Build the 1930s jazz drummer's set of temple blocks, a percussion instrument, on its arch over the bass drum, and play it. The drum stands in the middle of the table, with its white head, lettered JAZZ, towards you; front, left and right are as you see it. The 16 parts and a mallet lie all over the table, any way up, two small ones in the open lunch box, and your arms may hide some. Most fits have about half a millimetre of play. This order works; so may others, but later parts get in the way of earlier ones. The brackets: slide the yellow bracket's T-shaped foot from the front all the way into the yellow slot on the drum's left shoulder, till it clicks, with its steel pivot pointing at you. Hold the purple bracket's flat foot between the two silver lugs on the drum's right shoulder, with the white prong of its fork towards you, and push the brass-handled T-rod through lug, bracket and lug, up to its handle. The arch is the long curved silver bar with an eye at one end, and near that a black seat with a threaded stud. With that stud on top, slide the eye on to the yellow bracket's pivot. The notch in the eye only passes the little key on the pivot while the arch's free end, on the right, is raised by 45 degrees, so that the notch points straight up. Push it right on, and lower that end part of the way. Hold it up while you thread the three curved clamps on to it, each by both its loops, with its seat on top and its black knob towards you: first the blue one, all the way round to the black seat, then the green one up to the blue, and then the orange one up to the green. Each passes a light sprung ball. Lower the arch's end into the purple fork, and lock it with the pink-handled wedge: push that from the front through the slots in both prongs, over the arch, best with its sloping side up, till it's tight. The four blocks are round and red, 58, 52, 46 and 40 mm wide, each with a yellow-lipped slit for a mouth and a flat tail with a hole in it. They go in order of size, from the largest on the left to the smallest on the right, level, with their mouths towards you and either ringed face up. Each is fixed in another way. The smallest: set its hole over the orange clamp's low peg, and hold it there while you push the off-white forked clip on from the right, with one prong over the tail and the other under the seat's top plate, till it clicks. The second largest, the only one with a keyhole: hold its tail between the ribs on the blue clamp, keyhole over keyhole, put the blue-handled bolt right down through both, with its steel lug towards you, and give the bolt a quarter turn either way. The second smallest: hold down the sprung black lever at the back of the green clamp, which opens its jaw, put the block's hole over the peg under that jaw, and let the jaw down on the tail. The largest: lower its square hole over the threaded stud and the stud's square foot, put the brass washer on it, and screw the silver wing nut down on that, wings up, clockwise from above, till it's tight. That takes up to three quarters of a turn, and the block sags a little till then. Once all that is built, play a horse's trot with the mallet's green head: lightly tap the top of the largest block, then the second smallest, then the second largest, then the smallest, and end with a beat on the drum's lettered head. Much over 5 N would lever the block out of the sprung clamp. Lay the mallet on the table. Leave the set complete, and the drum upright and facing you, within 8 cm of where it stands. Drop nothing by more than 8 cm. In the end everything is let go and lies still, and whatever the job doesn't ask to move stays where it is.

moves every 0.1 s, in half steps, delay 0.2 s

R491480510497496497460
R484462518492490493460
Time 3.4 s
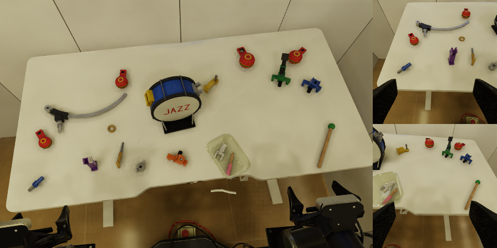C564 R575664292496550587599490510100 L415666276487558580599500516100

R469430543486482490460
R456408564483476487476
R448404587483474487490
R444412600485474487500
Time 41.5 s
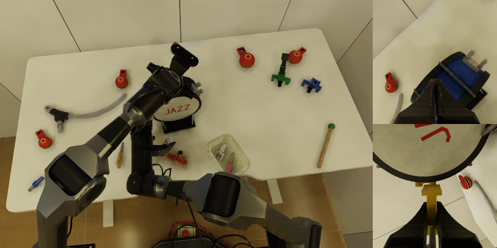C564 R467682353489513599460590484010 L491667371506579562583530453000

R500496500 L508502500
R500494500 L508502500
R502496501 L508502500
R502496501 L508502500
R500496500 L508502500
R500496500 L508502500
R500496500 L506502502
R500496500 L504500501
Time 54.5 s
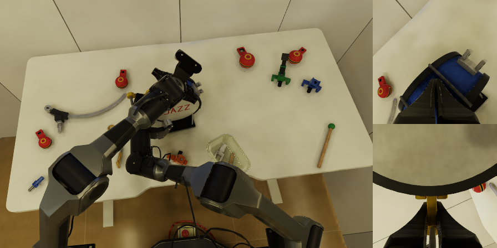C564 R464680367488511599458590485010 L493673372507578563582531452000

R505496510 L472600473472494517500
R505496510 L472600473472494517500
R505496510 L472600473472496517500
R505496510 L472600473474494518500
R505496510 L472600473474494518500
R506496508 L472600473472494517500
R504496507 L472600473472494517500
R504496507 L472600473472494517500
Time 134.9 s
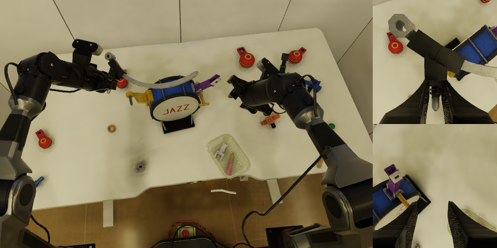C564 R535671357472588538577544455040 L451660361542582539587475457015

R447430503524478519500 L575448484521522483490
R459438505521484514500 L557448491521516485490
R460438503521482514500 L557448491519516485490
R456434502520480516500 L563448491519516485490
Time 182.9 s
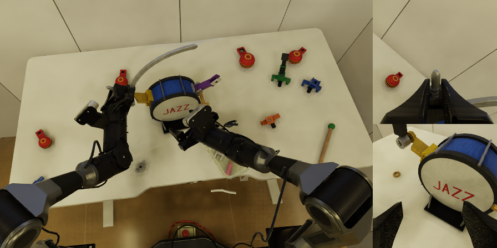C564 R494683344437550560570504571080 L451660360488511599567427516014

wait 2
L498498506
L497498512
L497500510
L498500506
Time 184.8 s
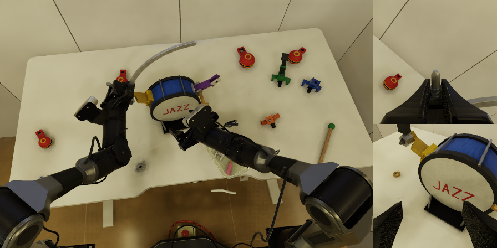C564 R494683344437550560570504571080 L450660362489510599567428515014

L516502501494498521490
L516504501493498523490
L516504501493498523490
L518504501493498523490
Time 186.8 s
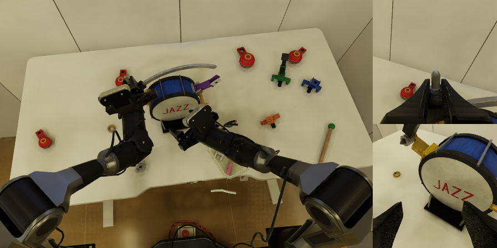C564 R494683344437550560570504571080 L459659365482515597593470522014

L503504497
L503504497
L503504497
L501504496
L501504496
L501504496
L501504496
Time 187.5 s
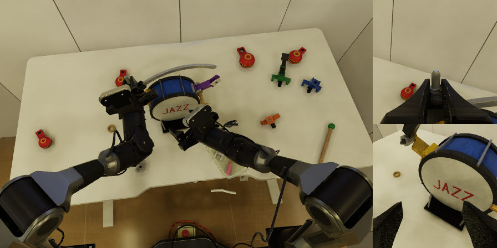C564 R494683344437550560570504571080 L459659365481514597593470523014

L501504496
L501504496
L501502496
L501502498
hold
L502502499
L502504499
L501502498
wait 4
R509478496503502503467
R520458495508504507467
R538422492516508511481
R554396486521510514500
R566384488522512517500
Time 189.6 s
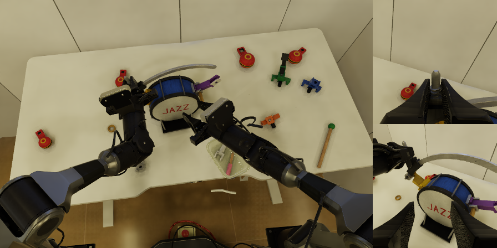C564 R505655342436527572575501567048 L459659365481514597593470523014

R570452524503522505500
R564496545490526497500
R560518559485526494500
R556532564483526493500
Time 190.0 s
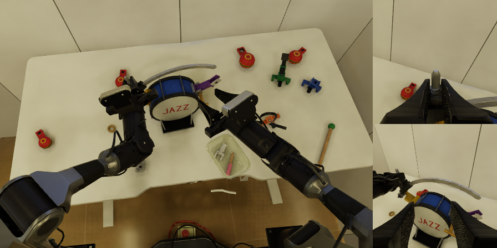C564 R515645345442521579581503558048 L459659365481514597593470523014

R556546566479526492500
R558550565479526492500
R561550563479526492500
R564550560479526494500
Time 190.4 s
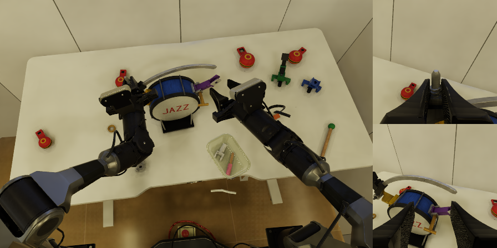C564 R523650356454530584588504547048 L459659364481514597593470523014

R567548557481526494500
R570548553481526494500
R571548550481526494500
R572550548481528494500
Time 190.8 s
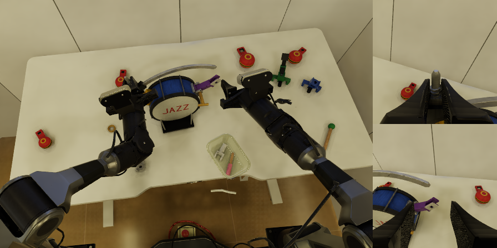C564 R533658365467540586594507533048 L459659364481514597593470523014

R575550544481528494500
R578550541480528496500
R579550537481526494500
R579550535481526494500
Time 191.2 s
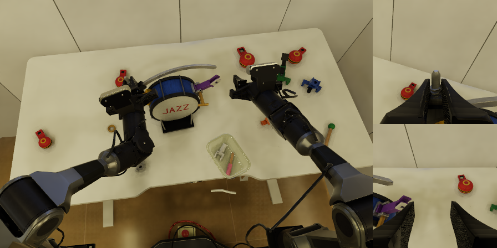C564 R544666373480549585598507519048 L459659364481514597593470523014

R554536522487518496500
R557536519486520498500
R565540519487522496500
R579546523485526496500
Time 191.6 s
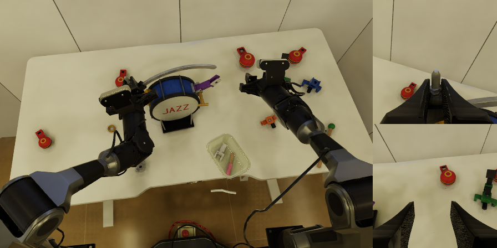C564 R553672378489556582599507508048 L459659364481514597593470523014

R558536515487518496500
R561536511487520496500
R568538511487520496500
R582546513484526497500
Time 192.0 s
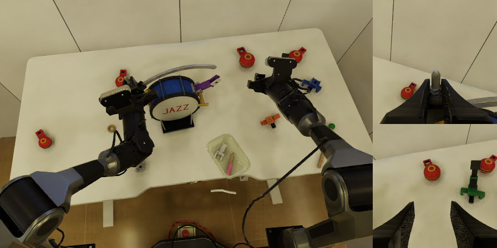C564 R562678382499562579600506497048 L459659364481514597593470522014

R562536508486520498500
R563536504486520498500
R572540504486520498500
R584546505484524497500
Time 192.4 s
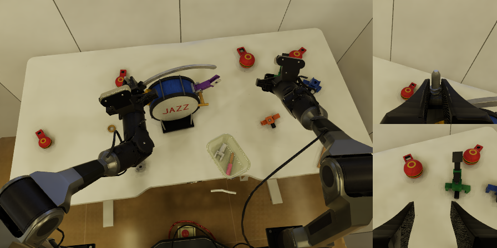C564 R572684384507567574599505486048 L459659364481514597593470522014

R563534499486518498500
R564534495486520498500
R570538495487522496500
R583544495486526498500
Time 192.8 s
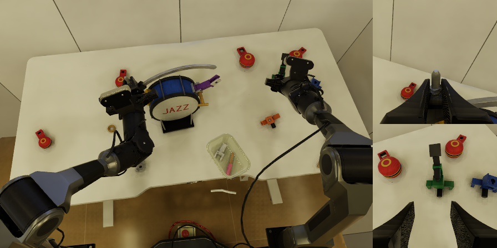C564 R582690385515571568597504476048 L459659364481514597593470522014

R564532494488520497500
R563530489490520497500
R563526489492518498500
R566528488492520498500
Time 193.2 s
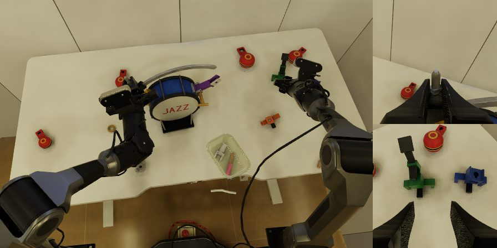C564 R592696385522575562594501465048 L459659364481514597593470522014

R562526487493518496500
R551520488493516496500
R543516489495514496500
R538512490497512497500
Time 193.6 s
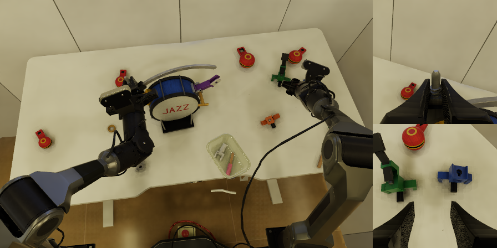C564 R600701384528576558590500457048 L459659364481514597593470522014

R534510489497510497500
R532510490497510497500
R530508490497508497500
R530508490497508497500
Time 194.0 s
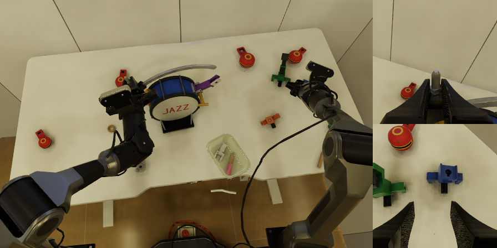C564 R604702384530576557589499454048 L459659364481514597593470522014

R530508490497508497500
R523506492497508497500
R519504493497506497500
R515502492497504497500
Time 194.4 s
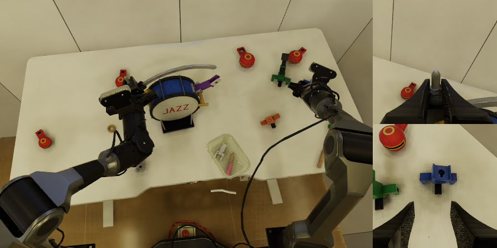C564 R606703383532577556587499451048 L459659364481514597593470522014

R515500492
R513500491
R513502491
R513502491
R513500491
R513500491
R513502491
R513502491
R513500491
R515500492
R513502491
R513500491
R513500491
R513502491
R513502491
R513502491
R513500491
R513502491
R513502491
R513502491
R513500491
R513500491
R512500493
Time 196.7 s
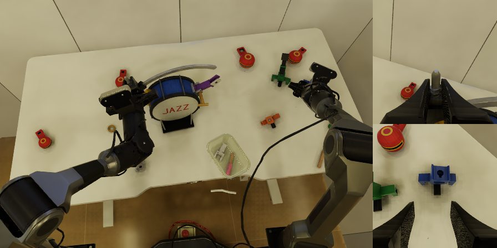C564 R607704383532577556587499451048 L459659364481514597593470522014

R510500493
R510500493
R513508499498502499474
R515516506498502499474
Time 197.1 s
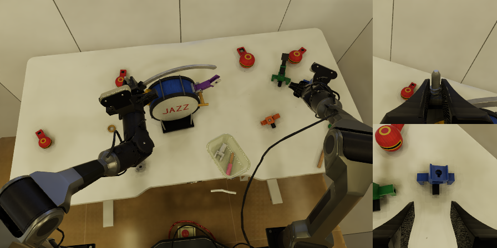C564 R607704383533577555587498451048 L459659364481514597593470522014

R516528515500502500487
R517534521
R512524516
R512518516
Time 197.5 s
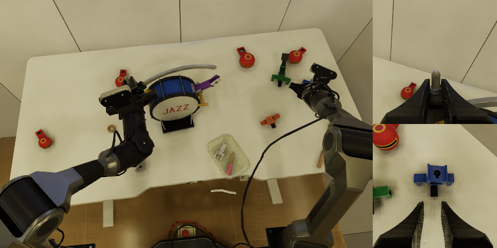C564 R609708385533577554587498450022 L459659364481514597593470522014

R512516516502500501500
R511512513
R510512509
R510510509
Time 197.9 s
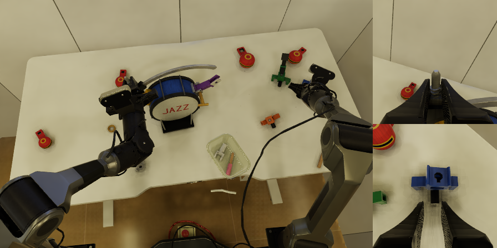C564 R610711388533577555587498450022 L459659364481514597593470522014

R511510512
R510508509
R510510509
R510510507
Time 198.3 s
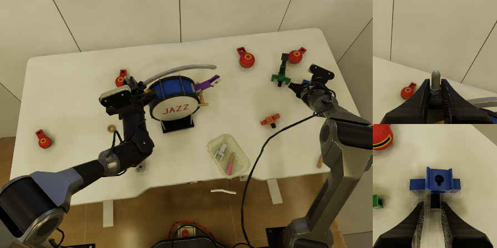C564 R611713389533577555587499450022 L459659364481514597593470522014

R508506507
R508502502
R506498502500500500478
R504498499500500500478
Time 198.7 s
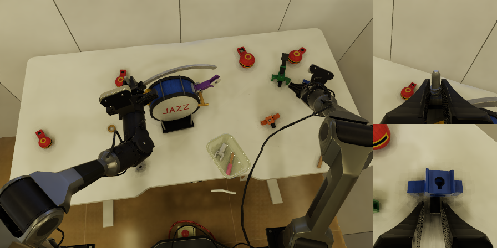C564 R611715390533577555587499450022 L459659364481514597593470522014

R504498499500500500488
R504498499502500501488
R504498499500500500488
R504498499
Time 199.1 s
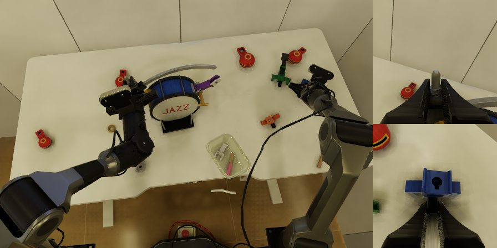C564 R611715390532577555587499450013 L459659364481514597593470522014

R505498497
R507498498
R507498498
R505498497
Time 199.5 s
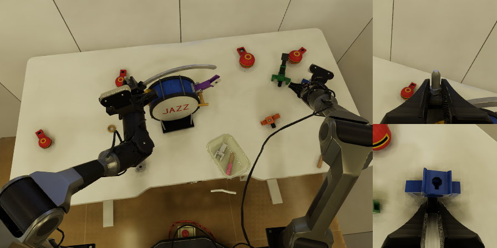C564 R611715390532577555587499450013 L459659364481514597593470522014

R505498497
R507498498
R507498498
R504498499
R504498499
R505498497
R505498497
R505498497
R504498499
R505498497
R505498497
R504498499
R504498499
R505498497
R505498497
R504498499
R504498499
R505498497
R505498497
R505498497
R504488499
R505480497
R503456497
R500432494500500500490
R476420481493498508490
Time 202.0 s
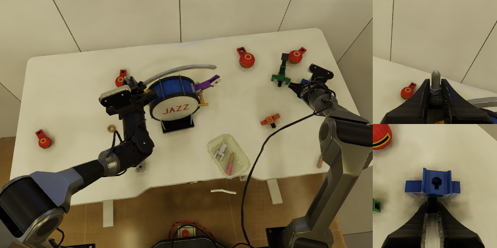C564 R611714390531578554587499451012 L459659364481514597593470522014

R451420469487494517490
R430436461483490524490
R418450460482486526490
R425462466485486523490
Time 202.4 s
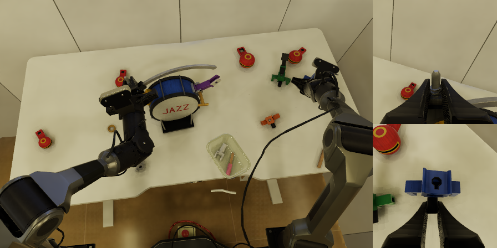C564 R606704386525583550587503451012 L459659364481514597593470522014

R422462473495482524490
R418460481503480526490
R429466486506482523490
R423470484507480525490
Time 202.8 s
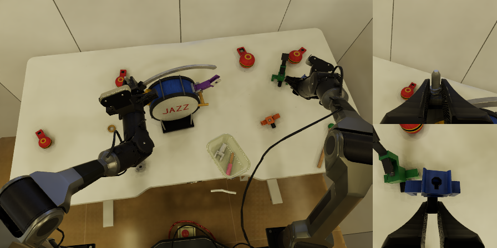C564 R594698382509588547590513459012 L459659364481514597593470522014

R418472482507476527490
R428476483508480523490
R423472484509478526490
R417470484509478526490
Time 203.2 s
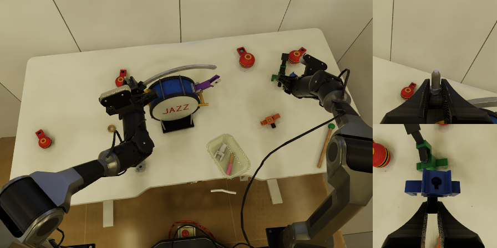C564 R582694381491586551591528469012 L459659364481514597593470522014

R427472485508480523490
R421470484509478526490
R416468482511476528490
R426472483510480524490
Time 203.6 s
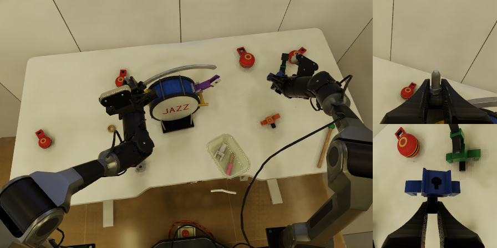C564 R571691380475581553589541479012 L459659364481514597593470522014

R421470484509478526490
R416466482511476528490
R426468483509478526490
R420468481509478526490
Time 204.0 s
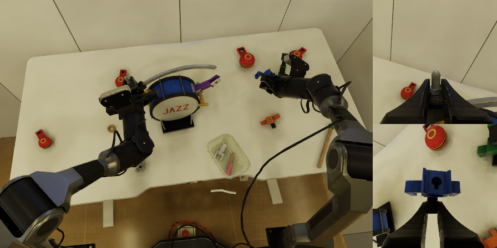C564 R559687379459573555584553491012 L459659364481514597593470522014

R418466481511478528490
R425470480509478526490
R430470482510480524490
R438476484508482521490
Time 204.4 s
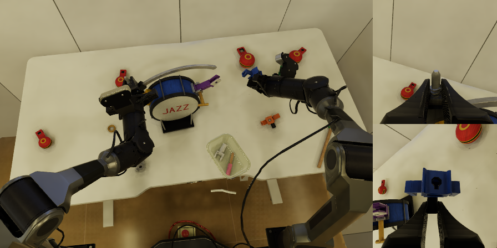C564 R548682378444564553576565502012 L459659364481514597593470522014

R444482484505484518490
R453486484504486516490
R459490484502488513490
R469494485501490511490
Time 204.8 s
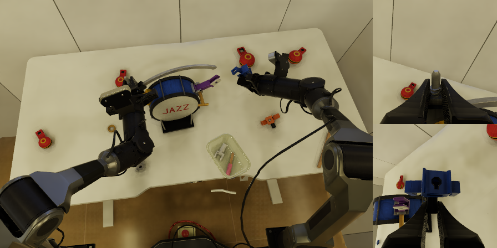C564 R540678377435556552570571510012 L459659364481514597593470522014

R473494486501490511490
R473494486500492508490
R473494486500492508490
R471492485502492509490
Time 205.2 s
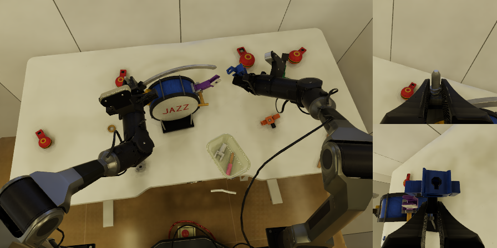C564 R537677377432553551567573513012 L459659364481514597593470522014

R473492486502492509490
R479496488500492508490
R485498487498494506490
R489500488499496504490
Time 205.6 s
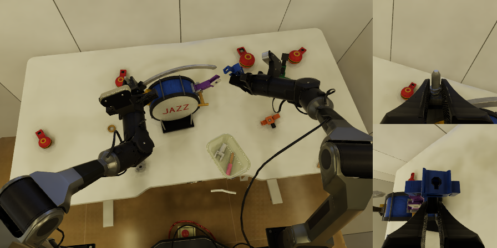C564 R534676376430551550565575515012 L459659364481514597593470522014

R490498491
R490498491
R491498489
R490498491
R490498491
R490498491
R491498489
R492498491
R492498491
R490498491
R492498491
R492498491
R492498491
R492498491
R492498491
R492498491
R494498492
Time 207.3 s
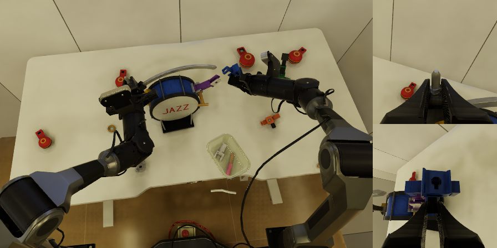C564 R533676376429550549564575515012 L459659364481514597593470522014

R495498494
R497498497
R499496498
hold
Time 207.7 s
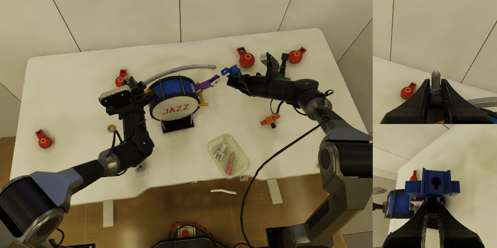C564 R533676375428550548563576515012 L459659364481514597593470522014

hold
R494490498500496500490
R492484500
R489480501500494500490 L500498500
R489478503502496494490
R489478503503498490490
R489478501503500488490
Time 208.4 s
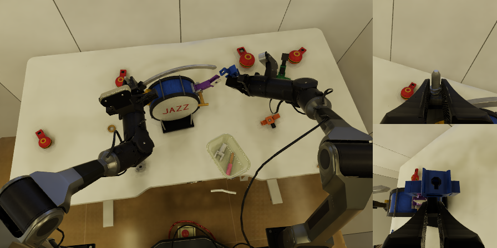C564 R531675374427550546563576516012 L459659364481514597593470522014

R494476505505502489490
R502480509506504493490
R505484510506504495490
R507486510505504497490
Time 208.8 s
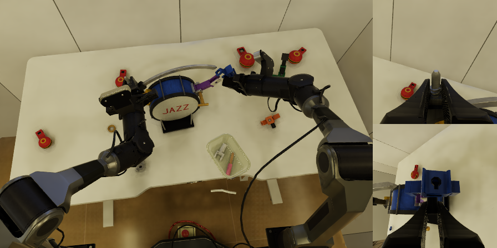C564 R528674373428554544565574517012 L460659364481514597593470522014

R507486510505504497490
R507486510505504497490
R507486510505504497490
R507486510505504497490
R507486510505504497490
R505488510
R503492505
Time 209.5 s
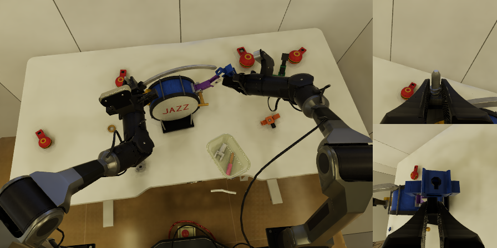C564 R529673374429554546566573517012 L460659364481515597593470522014

R501496502
hold
hold
hold
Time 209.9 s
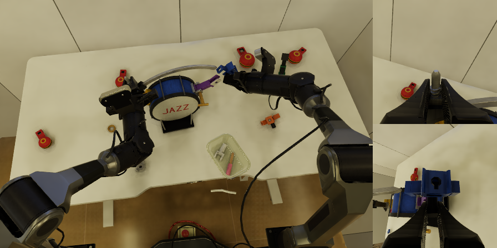C564 R529672374430554547567573517012 L460659364481515597593470522014

R496494501504500495490
R490488499505500491490
R487484496504500487490
R485484496504502487490
R485486496504502487490
R486486498504502487490
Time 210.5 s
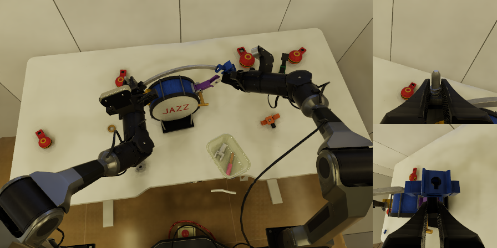C564 R527670374433557548571568519012 L460659364481515597593470522014

R492490500503500490490
R496496499
hold
hold
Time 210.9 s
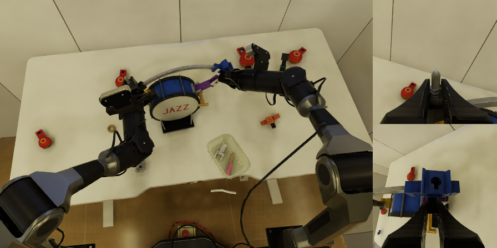C564 R525668373436560548574564520012 L460659364481515597593471522014

hold
R492494500502502492490
R486488498504502487490
R478484496504502485490
R476482495504502485490
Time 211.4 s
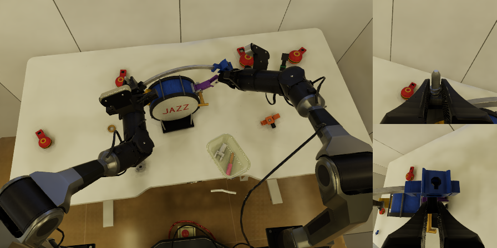C564 R524667373438561549577561521012 L460659364481515597593471522014

R476484495505502483490
R478484496506502481490
R488490499504502487490
R496496501502502494490
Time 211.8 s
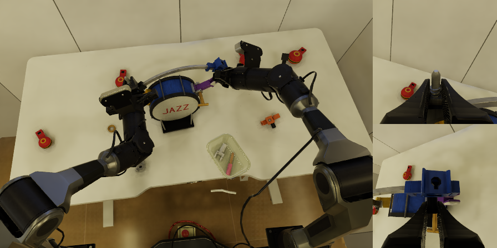C564 R520665372445566551582552522012 L460659364481515597593471522014

hold
hold
hold
R496498501501500496490
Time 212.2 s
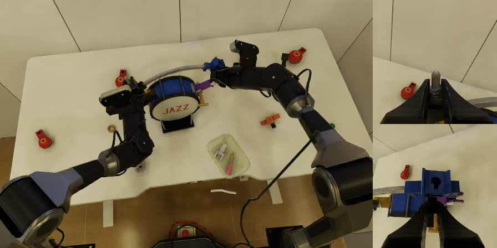C564 R519664372446567551584550522012 L460659364481515597593471522014

R490496499502500492490
R486494498503500490490
R486492498503500490490
R486494498503500490490
R486494498503500490490
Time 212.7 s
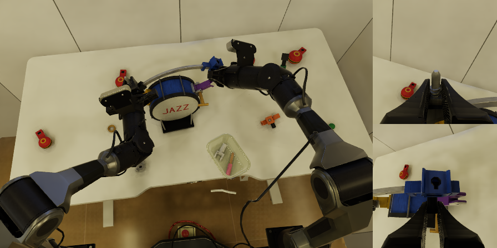C564 R518663371449569552586546523012 L460659364481515597593470522014

R487494496503500490490
R487496496503500488490
R487496496503502488490
R485496496503502488490
